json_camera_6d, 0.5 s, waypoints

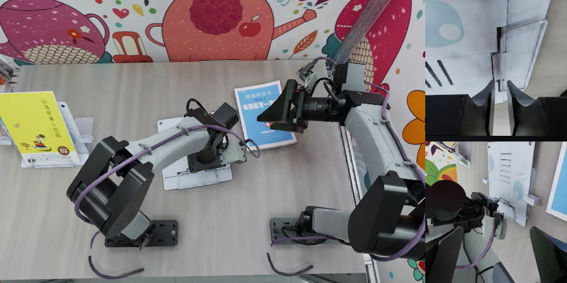R 147 -54 698, -83 -10 54, 52 18 83, 86. L -51 77 795, 3 43 90, 15 89 -43, 15. Camera 810, -1 -35 -94
{"right": {"position": [0.147, -0.054, 0.698], "rotation": [0.184, -0.978, 0.096, 0.523, 0.180, 0.833], "gripper": 0.086}, "left": {"position": [-0.051, 0.077, 0.795], "rotation": [0.988, -0.146, 0.043, 0.150, 0.889, -0.433], "gripper": 0.015}}

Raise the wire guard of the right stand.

{"right": {"position": [0.147, -0.054, 0.698], "rotation": [0.184, -0.978, 0.096, 0.523, 0.180, 0.833], "gripper": 0.087}, "left": {"position": [-0.051, 0.084, 0.810], "rotation": [0.988, -0.145, 0.056, 0.155, 0.885, -0.440], "gripper": 0.016}}
